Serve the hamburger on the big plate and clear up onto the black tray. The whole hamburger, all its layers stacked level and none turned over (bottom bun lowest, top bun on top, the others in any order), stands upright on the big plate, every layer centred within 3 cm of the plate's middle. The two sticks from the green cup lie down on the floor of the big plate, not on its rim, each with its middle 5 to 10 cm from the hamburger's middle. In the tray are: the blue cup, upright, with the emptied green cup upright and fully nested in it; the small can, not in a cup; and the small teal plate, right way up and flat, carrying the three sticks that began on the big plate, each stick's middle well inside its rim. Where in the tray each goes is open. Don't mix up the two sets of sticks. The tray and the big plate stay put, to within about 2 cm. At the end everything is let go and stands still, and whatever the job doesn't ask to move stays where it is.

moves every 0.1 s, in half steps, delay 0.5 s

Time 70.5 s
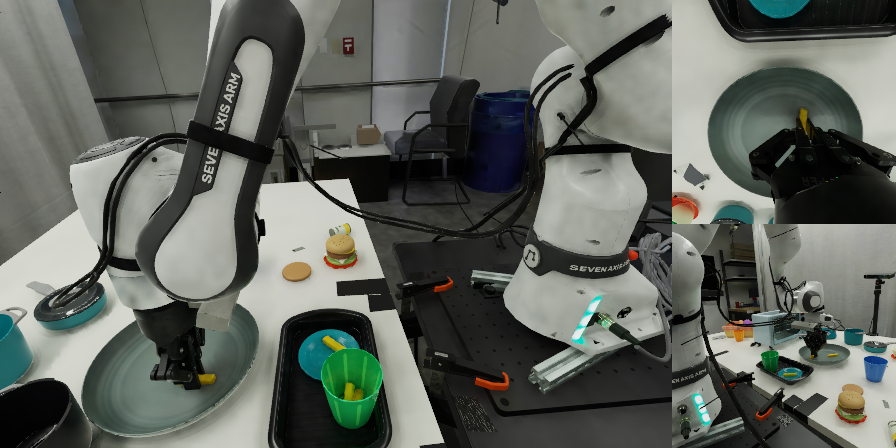C529 R441609331500600500502500400011e521460344

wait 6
R502478501
R502456501
R519422503500516500490
R543396507501532498490
R576402513501540496490
R601420515501542496490
R616442517501542496490
R625464519499540496490
R624478517499538496490
R621486518499538498490
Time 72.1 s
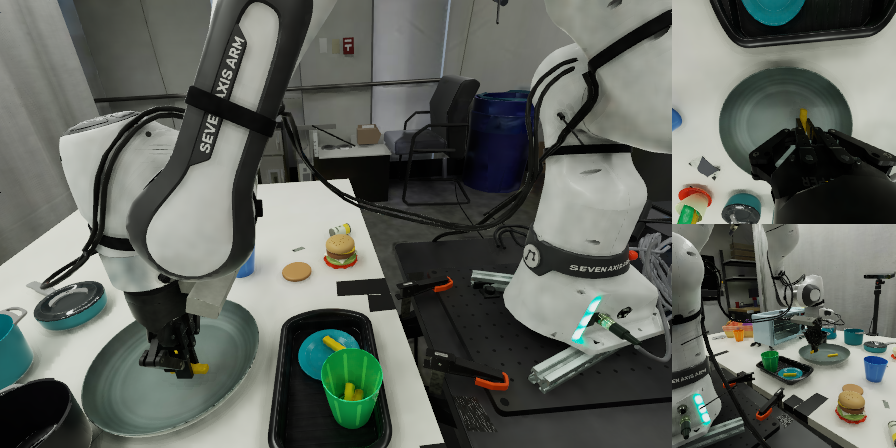C529 R441601331498600500495500400011e526455345

R595488514500530500490
R590492513499530502490
R592496513499532502490
R601500515499534502490
R584498511498528501490
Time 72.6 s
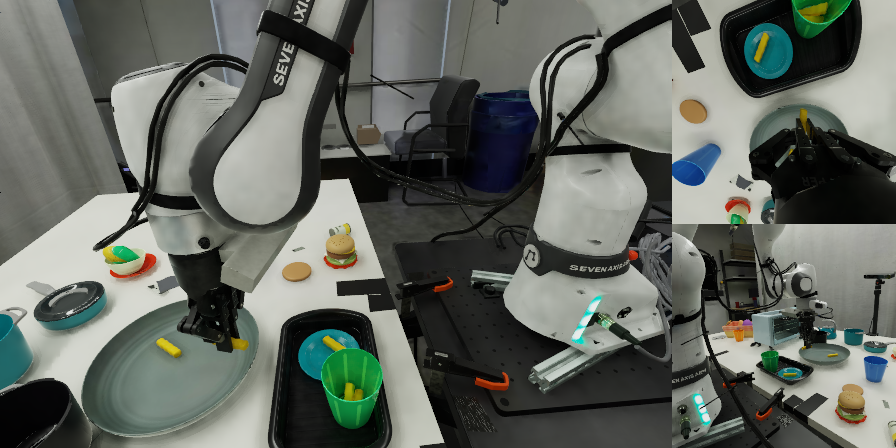C529 R459593334500600501474501404011e539445346

R579512510499532502490
R573524510499536502490
R571534510499538502490
R556528508498530501490
R538532504498526501490
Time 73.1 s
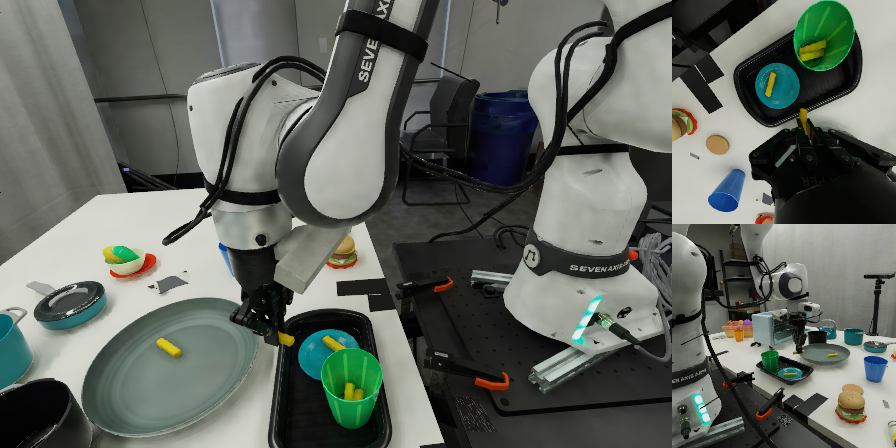C529 R475593337501600501458502409011e547440346

R519534503498522501490
R511540501500520500490
R509542502500518500490
R508540500500516500490
R506532500500514500490
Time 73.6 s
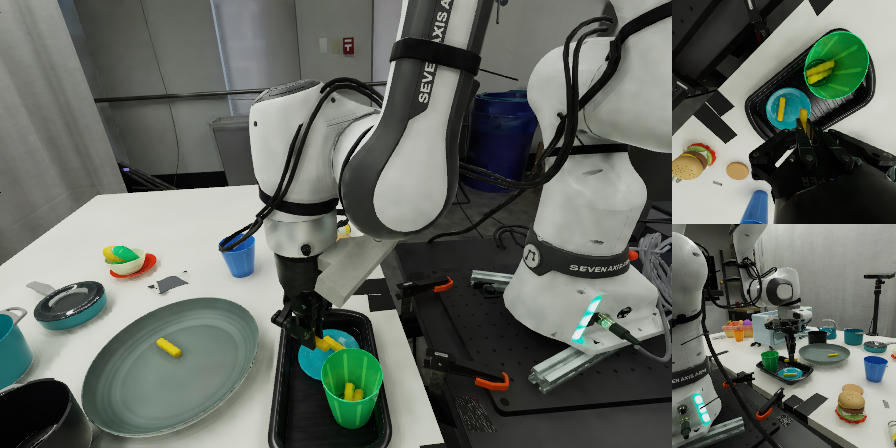C529 R487598338500600501444501417011e550439347

R504528501499512498490
R502526499499510498490
R499524496500508500490
R497526497500506500490
R497522497
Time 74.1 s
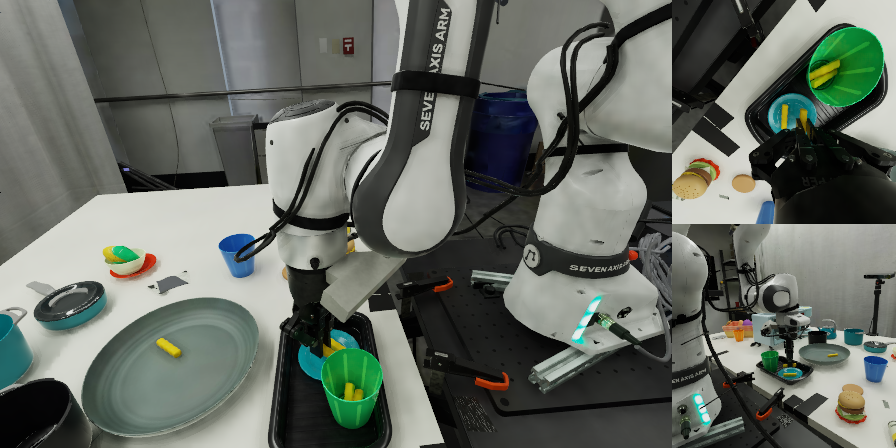C529 R489603339499600500437500422011e546441346

R495516497500506500490
R493512496500506500490
R493508496500506500490
R493508496500506500490
R495508495499506498490
